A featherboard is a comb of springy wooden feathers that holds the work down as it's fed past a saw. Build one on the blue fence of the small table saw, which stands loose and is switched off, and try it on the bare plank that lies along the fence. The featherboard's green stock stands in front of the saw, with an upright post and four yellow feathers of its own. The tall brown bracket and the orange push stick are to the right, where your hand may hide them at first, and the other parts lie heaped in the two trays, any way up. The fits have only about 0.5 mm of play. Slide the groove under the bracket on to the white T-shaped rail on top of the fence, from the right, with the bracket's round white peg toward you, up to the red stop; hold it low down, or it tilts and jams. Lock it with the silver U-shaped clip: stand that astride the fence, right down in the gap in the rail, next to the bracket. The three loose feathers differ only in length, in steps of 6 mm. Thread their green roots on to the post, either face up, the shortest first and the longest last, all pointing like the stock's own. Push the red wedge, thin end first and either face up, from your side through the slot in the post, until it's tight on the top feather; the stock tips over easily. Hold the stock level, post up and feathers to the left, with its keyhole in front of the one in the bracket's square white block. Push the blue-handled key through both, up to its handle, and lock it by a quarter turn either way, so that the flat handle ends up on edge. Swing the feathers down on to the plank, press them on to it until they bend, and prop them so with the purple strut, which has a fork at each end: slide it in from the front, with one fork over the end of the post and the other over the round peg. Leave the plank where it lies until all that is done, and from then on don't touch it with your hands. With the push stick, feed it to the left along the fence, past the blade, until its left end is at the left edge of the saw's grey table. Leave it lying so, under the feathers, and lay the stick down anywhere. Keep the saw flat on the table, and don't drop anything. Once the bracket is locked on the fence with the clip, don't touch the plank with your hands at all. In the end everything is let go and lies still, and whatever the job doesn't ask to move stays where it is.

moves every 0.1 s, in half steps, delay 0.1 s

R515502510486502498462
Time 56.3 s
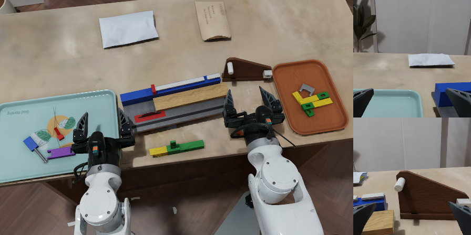C564 R545684358488514598599505512080e564660219 L453685343488514598599496512079e470658203

R528504518472502496462
R552492536458506494477
R567494544445506490495
R573482553445508490500
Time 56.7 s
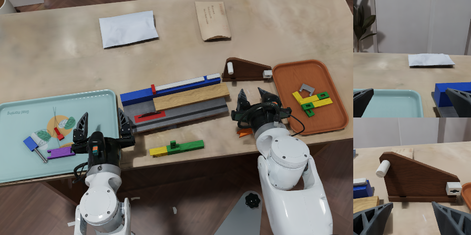C564 R553689362492548587600504507043e567661229 L453685343488514598599496512079e470658203

R573482555445508490500
R558486549456506494500
R547488539467504491500e685426623
R531510512471500490500e642436583
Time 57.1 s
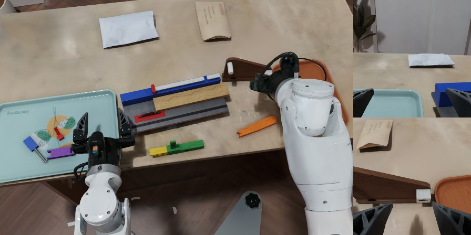C564 R562686371495569572600504503043e578658250 L453685343488514598599496512079e470658203

R532512503477500489500e595452558
R528506500487500490500e548472529
R510500501
hold
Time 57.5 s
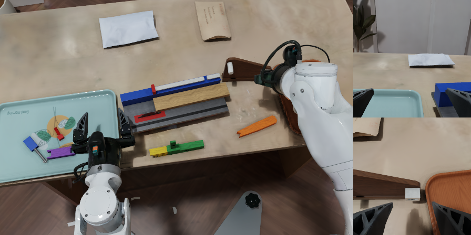C564 R566687371498576565600500502043e591652258 L453685343488514598599496512079e470658203

hold
hold
R501512510
R501524520
R502534531
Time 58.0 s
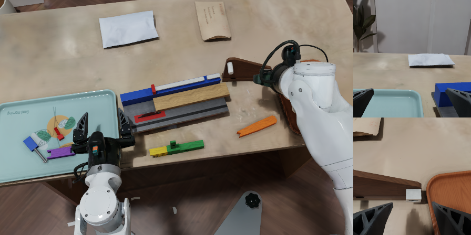C564 R566690373498576565600500502043e592651260 L453685343488514598599496512079e470658203

R501540536e523472540
R502534531e525470536
R507526521
R499512510
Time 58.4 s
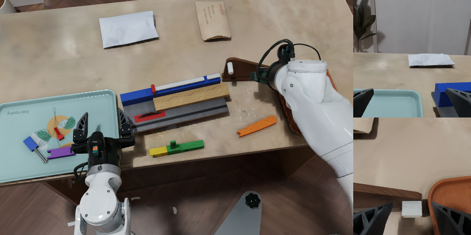C564 R566696379499576565600500502043e595648265 L453685343488514598599496512079e470658203

R499504504
R498500502500498500460
R498500500500498500460
R500500500500500500472
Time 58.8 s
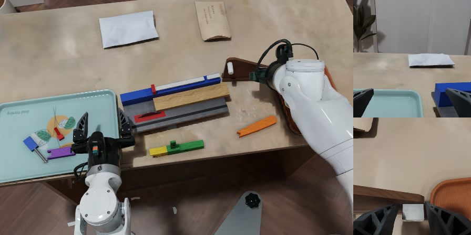C564 R566697380498577564600500503025e595647266 L453685343488514598599496512079e469658203

R500500500500500500479
R500500500500500500479
R500500500500500500479
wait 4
R500486500 L523488497496514501500
R500472500 L547478497489526505500
R492440497502484502490 L574456494487542508500
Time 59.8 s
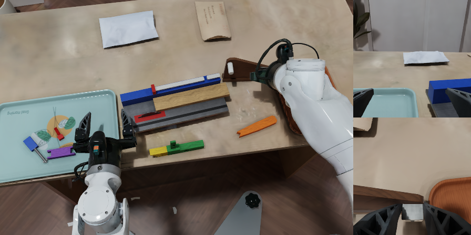C564 R566695379499577564600499503022e597645266 L457684343497518598600498503079e465658202

R485416494502470502490e567448512 L596442491482556510500
R494420497504472501490e571438514 L600436490482558512500
R495442495504476499490 L602432492482558512500
R493474495500488500490 L602434492482558510500
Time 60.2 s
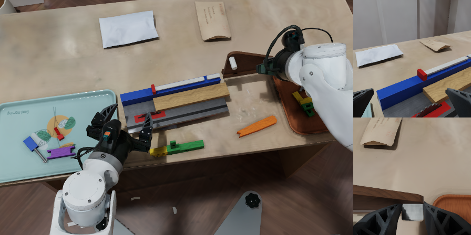C564 R564682378486576563598501520022e605639268 L475676340531533589594501467079e454658204

R498490500e521472509 L602430494484558510500
Re523470509 L581442497489548508500
R504498501 L561452500493536507500
L530478500495518503500
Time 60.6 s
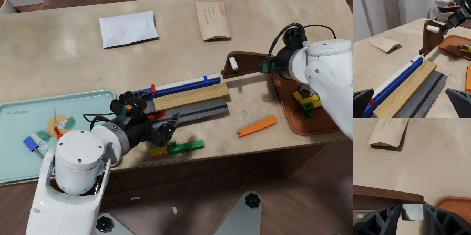C564 R563680377484577562597501523022e610634269 L494665338559546567575500434079e440658220

L508494503
L500504500
hold
L500504500
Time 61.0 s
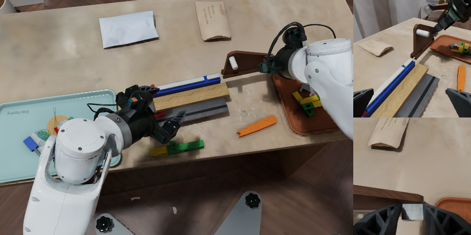C564 R563680377484576563597501524022e610634269 L497663338561547564572500431079e438657224

hold
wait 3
R498500502
R493500503
R486502500e509484509
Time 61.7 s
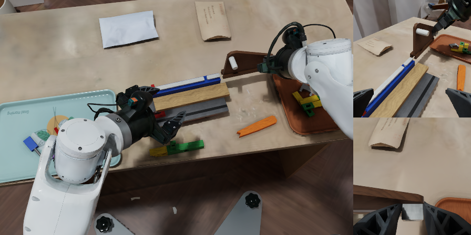C564 R563679378484576563597501524022e610633269 L497663338561547564572500430079e438657224

R482502495e511480510
R485502494
R478500495
R484500498
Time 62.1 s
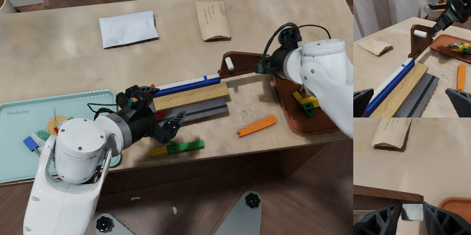C564 R560680377485576563597500523022e611631271 L497663338561547564572500430079e438657224

R490500499e503492505
R496500499e506490503
hold
hold
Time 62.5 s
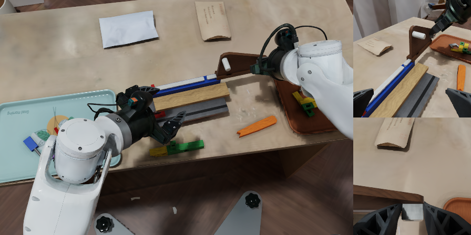C564 R559680377484576562597501524022e611631271 L497663338561547564572500430079e438657224

hold
R478498495 L475506490492486501471
R459498490 L448512481484472502471
R434500485500496502514 L420510468480456501484
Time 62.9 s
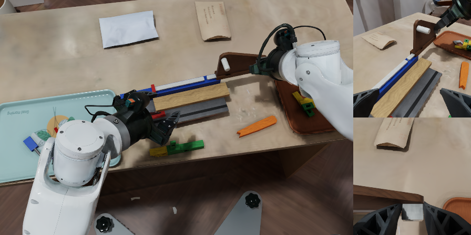C564 R557680376485576563597500523022e610631272 L493665337556551565577497436060e439657222

R424502481500496502507e479508517 L397516459476444501500
R449502487e492494517 L439506473484466500500
R450504485 L439508471477466503500e362436503
R442504484 L404516462469448508500e382440506
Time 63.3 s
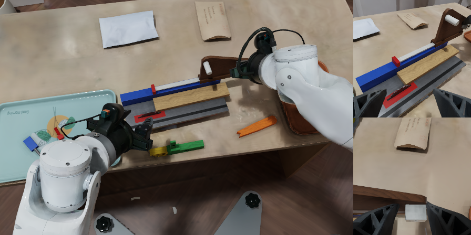C564 R546679374485576563597500524029e605634275 L477667332536560572592488463051e436655213

R417504476 L371528443459432506500e422454495
R419504476 L350536430451422507500e458474494
R418502478e462508525 L338540420447414507500e492496501
R420502479e462504527 L328540413445410506500e498500512
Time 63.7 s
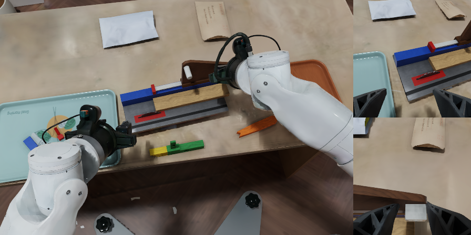C564 R532680370484576563597501524029e598637277 L462671327515570569599485493051e425649214

R428502480 L325540409443408506500
R434504481 L327538409443408506500
R454504485 L353532423451424507500e340344558
R467504489 L381518445462444509500e380354550
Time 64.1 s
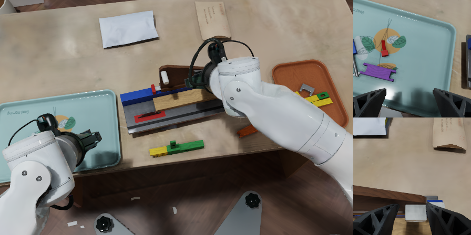C564 R519679367484576563597501524029e591639281 L437677315486588545588490546051e414641218

R484504496 L438502481487476508500
R492504497e501492508 L484500500
R497504495e503492507
R497504495
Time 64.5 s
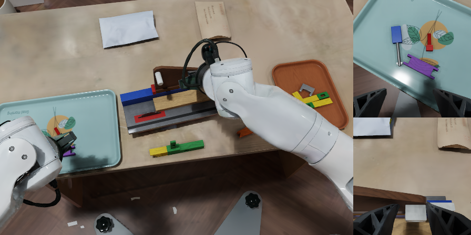C564 R516679366484576563597501524029e589639282 L426679310476592531579500561051e401625224

R497504495
R497504495
R497504495
R496504497
R496504497
R496504497
R496502497
R496502497
R496502497
R496502497
R496502497
R496502497
R502490488498500500507 L495502503495520503487
R507478479498500500507 L491506509493540507487
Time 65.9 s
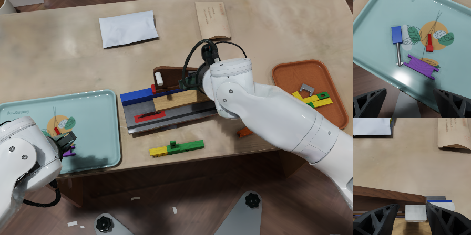C564 R516679366484576562597500524030e591638282 L426679310477592532581500559048e401624223

R549476481496490497518 L480510511493558509493e471438492
R591482487493482495515 L476512515490572513500e471432492
R630488498492482489508 L468514512488574516500
R634490497492478489500e605412474 L472514512488574512500
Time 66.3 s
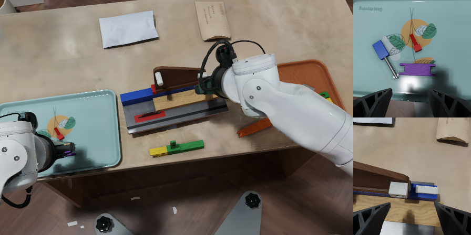C564 R529677360478581554593500538049e603631278 L423681314487593536599511507039e396612223

R640492498490478488500e599400472 L470514512488574512500
R645492500490478484500 L468514512488574514500
R641494500492478487500 L462514511486584516500e488440527
R641496500492478487500 L458516510483592518500e494464525
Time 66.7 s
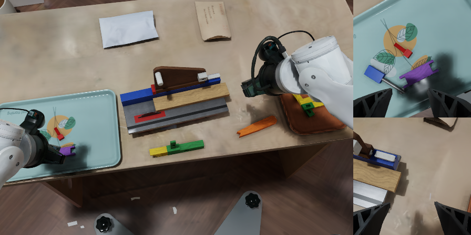C564 R552676358474586543584499554049e619616273 L420683317496593536593516468039e394605224

R644496498490478486500 L454520508481602522500e498478530
R642496498488480486500 L449524503476612525500e501490536
R642494498490480486500 L444526498474618529500e504500543
R640494498490478488500 L438526493473620531500e507508549
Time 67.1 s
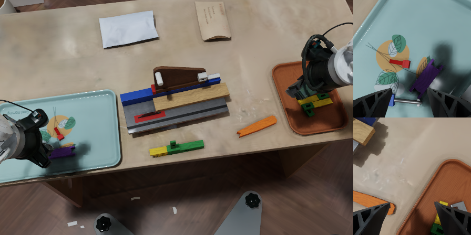C564 R578677355474592530572498569049e626604267 L418685322507594533565521427039e394602229

R640494498490478488500 L438524495475612531500e509512552
R639494500490478488500 L447518507481592523500
R615494500491484491500 L467512520488576514500
R589496502495488493500 L473510520490574513500
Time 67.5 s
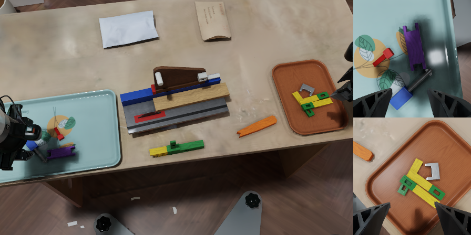C564 R607676353477596515557501582049e627600267 L408690323507599511485512402039e396605239

R544496506499494496500 L473510518490574513500
R517496506 L473510520490572511500
R501496506 L477510517493558509500
R503496505 L482508514495546507500
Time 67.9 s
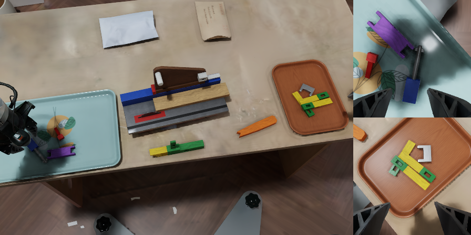C564 R612676353478597513554501584049e626599268 L404692325502600502440503420039e398606247

R503496505 L493504509497524504500
R503496505 L497500506
R503496505 L499498504
R503496505
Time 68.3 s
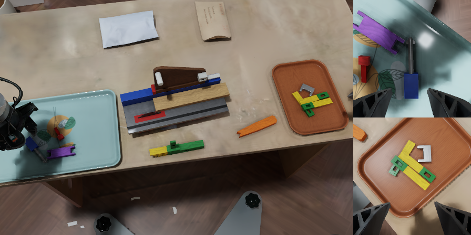C564 R612676353478597513554501584049e626599268 L403693327500600500428500430039e400607250

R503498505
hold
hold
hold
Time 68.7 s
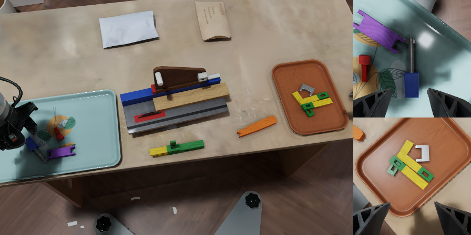C564 R613676354478597514555500584049e626600269 L403693327500600500428500430039e400607250

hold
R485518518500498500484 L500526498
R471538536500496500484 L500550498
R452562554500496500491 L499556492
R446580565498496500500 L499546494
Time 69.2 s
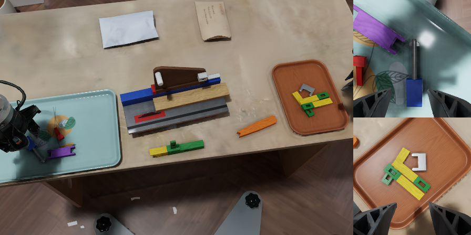C564 R608682361478596515553499585034e620603276 L403700327500600501428500430039e401609251

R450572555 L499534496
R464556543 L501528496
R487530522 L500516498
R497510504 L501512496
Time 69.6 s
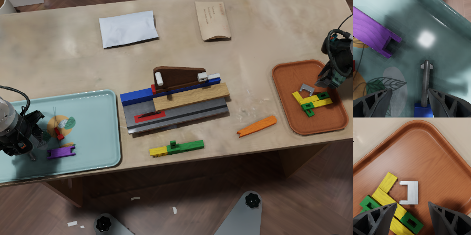C564 R600693370477596513552500586034e611609286 L402704327500600501429500430039e402611252

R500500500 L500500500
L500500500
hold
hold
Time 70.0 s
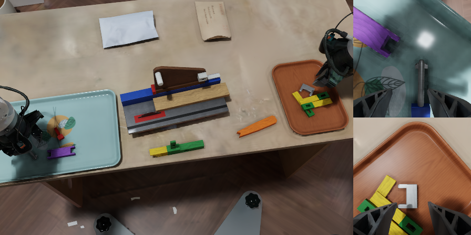C564 R599693371478597514552500585034e609609288 L402704327500600500429500430039e402611252

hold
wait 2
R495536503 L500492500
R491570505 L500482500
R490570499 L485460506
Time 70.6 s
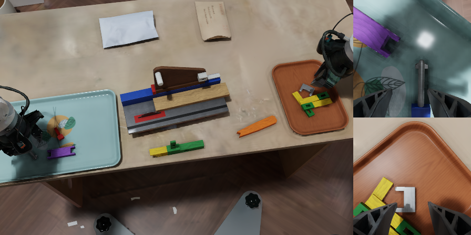C564 R598700372478596514551499586034e607611289 L401703327500600500429500430039e402610252

R494548497 L474444514502504500500
R498522500 L467450518
R501510496 L468464514502502500500
R502502498500500502466 L483480508
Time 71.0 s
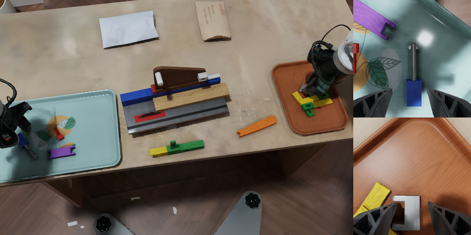C564 R597705372478597513552500586034e602615291 L396695329500600500427500432039e401608252

R502502498500500502466 L493492503
R503502496500500500481
R500502498500500500485
R502502498500500500485
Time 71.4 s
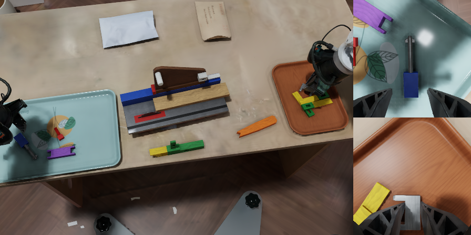C564 R597705372477596514551500586016e602615291 L395694329499600501427500432039e401607252

R502502498500500500485
hold
hold
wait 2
R500478498 L502532500
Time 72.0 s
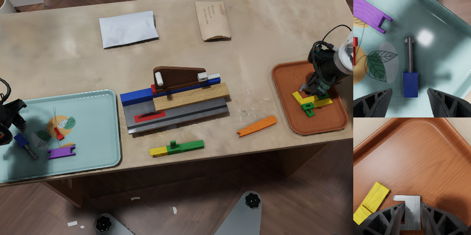C564 R597705372477596514551500586016e603614291 L395694329500600501427500432039e401608252

R500456498 L504566499500498500500
R501450508502524500490 L503566492
R498458514502546500490 L499548494
R494478513504560501490 L496522497
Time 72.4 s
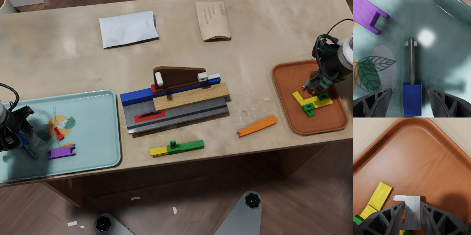C564 R597698372481597517566500575016e608613287 L396704330500600501427501431039e403611254

R492492515506572501490 L499508496
R490500511504576503490 L498502500500500500462
R490500513504576503490 L498502500500500500462
R488500512504568503490 L498502498498500500477
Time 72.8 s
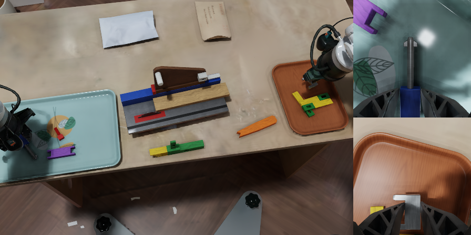C564 R597698375490596526593499537016e610617283 L396705329500600501427501431023e403612255

R501502508500572498490e491504507 L498502500500500502479
R503502505498578498490 L498502500500500502480
R493504503498582500490 L500502498500500500480
R488504502499584504490
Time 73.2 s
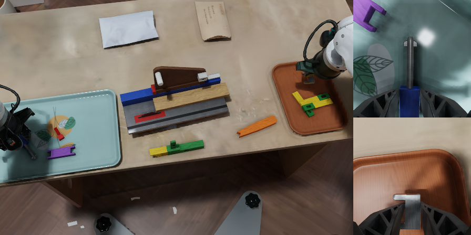C564 R597699378505595531600498492016e607619284 L395705329500600501428500431022e403612255

R488504500499584504490 Le499490504
R490506501499576504490e464506525 Le499490506
R487504508501562504490e466498529
R502500512502554498490
